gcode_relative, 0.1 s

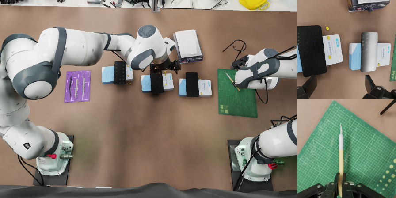R 382 -490 30, 4 2 -100, 51 -86 0, 7. L 365 -68 175, 0 -32 -95, 0 -95 32, 88. Camera -150 25 1118, 36 1 -93, 3 -100 0

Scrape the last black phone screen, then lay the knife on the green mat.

T1 G91 G1 X0.1 Y0.2 Z-2.3 A0.0 B0.0 C0.0 S0.0
T2 G91 G1 X-0.1 Y-0.4 Z0.1 A-0.1 B0.0 C0.1 S87.8
